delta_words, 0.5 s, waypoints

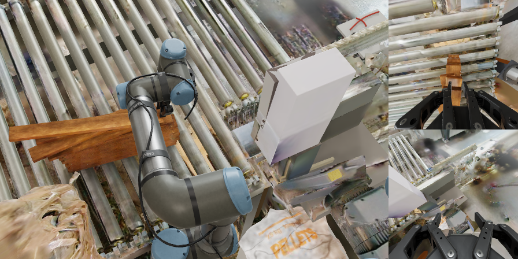R 651 1225 663, 9 87 48, 99 -1 -16, 87. L -114 1388 865, -16 98 -9, 32 -3 -95, 32. Camera 1640, 0 87 49, 100 0 0

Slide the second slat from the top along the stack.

L left 26 near 15 tipaway 0 open 1
